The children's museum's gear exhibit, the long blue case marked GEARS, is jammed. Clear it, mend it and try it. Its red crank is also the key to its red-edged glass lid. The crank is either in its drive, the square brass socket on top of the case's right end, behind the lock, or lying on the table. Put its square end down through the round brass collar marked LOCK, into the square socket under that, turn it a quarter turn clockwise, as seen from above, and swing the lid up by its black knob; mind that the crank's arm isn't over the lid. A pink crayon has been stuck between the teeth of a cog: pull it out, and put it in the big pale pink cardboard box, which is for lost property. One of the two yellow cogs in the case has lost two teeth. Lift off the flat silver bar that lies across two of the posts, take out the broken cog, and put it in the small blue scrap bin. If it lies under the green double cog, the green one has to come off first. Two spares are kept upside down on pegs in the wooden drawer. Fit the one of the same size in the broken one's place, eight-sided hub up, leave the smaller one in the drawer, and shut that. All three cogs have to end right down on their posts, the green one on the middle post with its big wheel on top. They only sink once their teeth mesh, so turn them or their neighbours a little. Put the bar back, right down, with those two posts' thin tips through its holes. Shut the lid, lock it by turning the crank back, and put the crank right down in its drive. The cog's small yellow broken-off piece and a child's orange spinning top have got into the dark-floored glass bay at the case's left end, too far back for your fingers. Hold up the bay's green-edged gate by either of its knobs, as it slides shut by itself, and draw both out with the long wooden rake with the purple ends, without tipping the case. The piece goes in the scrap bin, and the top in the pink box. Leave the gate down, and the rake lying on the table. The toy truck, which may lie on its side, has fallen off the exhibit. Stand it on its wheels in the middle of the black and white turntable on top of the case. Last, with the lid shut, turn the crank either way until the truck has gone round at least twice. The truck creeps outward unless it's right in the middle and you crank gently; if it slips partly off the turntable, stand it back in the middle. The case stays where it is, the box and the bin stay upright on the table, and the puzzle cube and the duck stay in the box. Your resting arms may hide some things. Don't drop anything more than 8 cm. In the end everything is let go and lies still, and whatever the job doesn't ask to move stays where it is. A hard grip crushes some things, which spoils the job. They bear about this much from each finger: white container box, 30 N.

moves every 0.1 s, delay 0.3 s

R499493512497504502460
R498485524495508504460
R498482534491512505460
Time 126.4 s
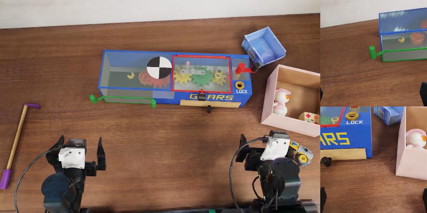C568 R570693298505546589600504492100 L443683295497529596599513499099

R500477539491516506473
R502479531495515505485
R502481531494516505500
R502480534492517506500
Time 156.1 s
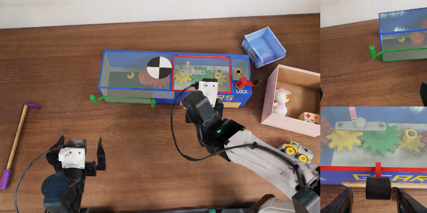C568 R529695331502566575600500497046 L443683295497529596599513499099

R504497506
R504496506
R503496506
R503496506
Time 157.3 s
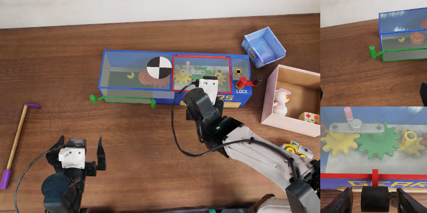C568 R530696333504566575600500496046 L443683295497529596599513499099

R500499500500500500474
R500499500500500500488
hold
hold
hold
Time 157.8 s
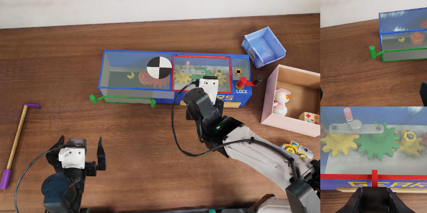C568 R530696333504565575600500495024 L443683295497529596599513499099

R499500500500500500506
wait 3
R499483499503500499500
R498467497506500498500
R504454504508501498500
R510446510510502498500
R509448514510502499500
R507451516509501499500
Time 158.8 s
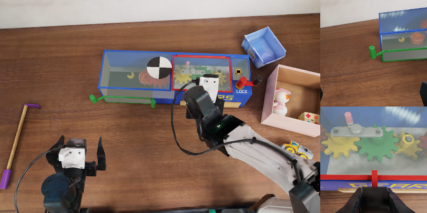C568 R531692334504565576600500495024 L443683295497529596599513499099

R505461521507500498500
R502469525506499498500
R502470530506499498500
R501470534507499499500
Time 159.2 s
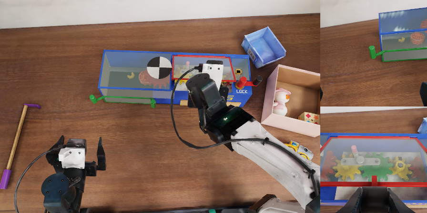C568 R531676340504557582600500495024 L443683295497529596599513499099

R501474537507499499500
R501478538507499499500
R500488525504499499500
R500491526504499499500
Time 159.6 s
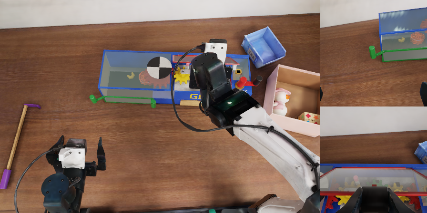C568 R531665351504550586600500495024 L443683295497529596599513499099

R500491532505499499500
R500493527504499499500
R500496527504499499500
R500497528504499499500
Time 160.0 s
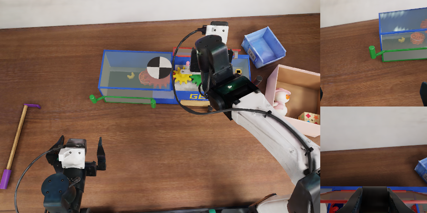C568 R532660361505545589600500495024 L443683295497529596599513499099

R500498527504499499500
R499500524503499499500
R499501521503499499500
R499502520503499499500
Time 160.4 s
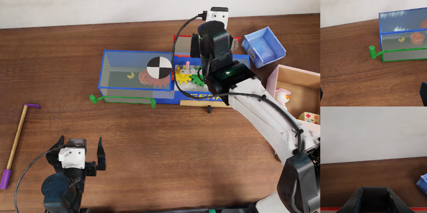C568 R532659370505541591600500495024 L443683295497529596599513499099

R499502515
R498502512502499499500
R498502510
R498502510502499499500
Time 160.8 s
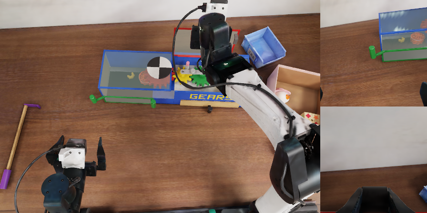C568 R533659377505538592600500495024 L443683295497529596599513499099

R498502510
R498502511502499499500
R498501510
R498501507
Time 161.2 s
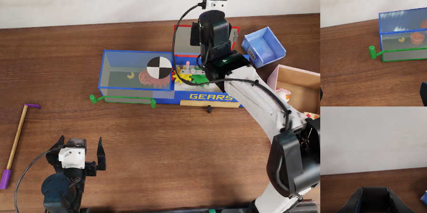C568 R533659380505537593600500495024 L443683295497529596599513499099

R498500504
R498500502
R498500502
R498500502
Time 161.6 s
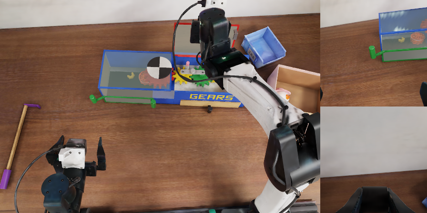C568 R533660382505536593600500495024 L443683295497529596599513499099

R498499501
R498499501
hold
R499499500501499499523
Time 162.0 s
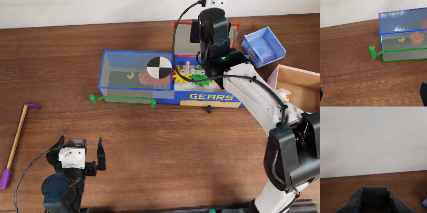C568 R533660382505536593600500495024 L443683295497529596599513499099

R499499500501499499523
R500502499499500500512
R501503498
R501503498
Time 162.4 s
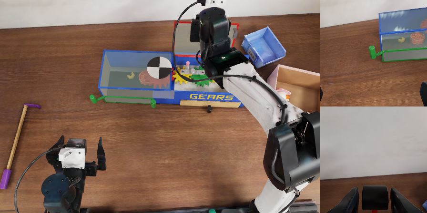C568 R533659383505534594600499495040 L443683295497529596599513499099

R500503498
R500503499
R501502499
hold
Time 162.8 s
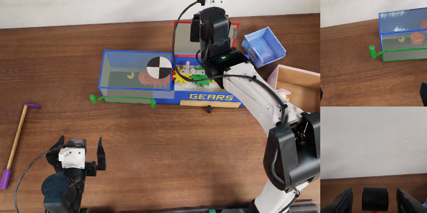C568 R533659383505534594600498496046 L443683295497529596599513499099

hold
hold
hold
R498500485
